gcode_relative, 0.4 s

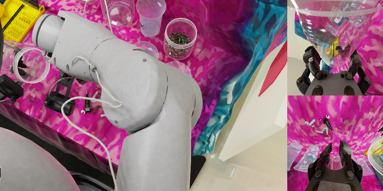R 341 137 104, -1 5 -100, -13 99 6, 23. L 298 325 104, 99 9 -10, -3 -59 -81, 98. Camera 136 -182 946, 28 15 -95, 48 -88 0

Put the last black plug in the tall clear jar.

T1 G91 G1 X4.7 Y-6.1 Z-41.9 A-1.9 B-1.1 C14.8 S24.1
T2 G91 G1 X0.0 Y0.0 Z0.0 A0.0 B0.0 C0.0 S57.0
